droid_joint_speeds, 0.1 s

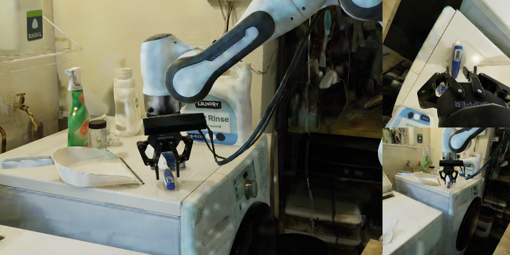R joints -8 7 24 -119 -11 126 67, 554 124 21, 1 -11 -99, 71 70 -7, 47. Camera -143 1082 444, 53 -81 -25, -84 -55 0

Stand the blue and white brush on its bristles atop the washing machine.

[0.01, 0.01, 0.00, 0.02, 0.00, -0.01, 0.01, 0.45]
